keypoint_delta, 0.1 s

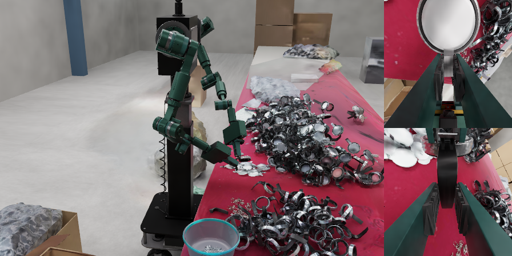R 223 806 1670, 83 54 11, 49 -62 -62, 18. L 244 774 1719, 9 74 -67, 50 -62 -61, 12. Base. Camera 928, 0 34 94, 100 0 0

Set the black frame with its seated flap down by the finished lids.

R500497504510488492492510515 L499496505494508507506493493 B500500500
